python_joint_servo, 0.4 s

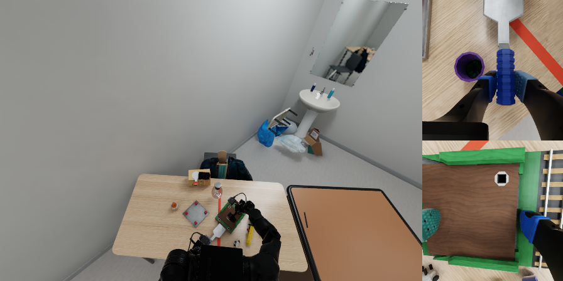R joints 51 25 -67 48 54 32 -33, 354 -108 57, 11 36 -93, 75 -64 -16, 94. L joints 30 -27 23 108 -4 -5 26, 151 64 60, 44 -37 -82, -65 -76 0, 20. Camera -75 47 1195, 70 1 -72, 4 -100 2
right.servo_j([0.882, 0.444, -1.165, 0.832, 0.937, 0.550, -0.581])
right.gripper.move(0.094)
left.servo_j([0.520, -0.466, 0.395, 1.888, -0.063, -0.092, 0.451])
left.gripper.move(0.020)

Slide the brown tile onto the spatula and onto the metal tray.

right.servo_j([0.834, 0.466, -1.171, 0.948, 0.936, 0.459, -0.609])
right.gripper.move(0.095)
left.servo_j([0.520, -0.465, 0.395, 1.888, -0.063, -0.092, 0.451])
left.gripper.move(0.000)
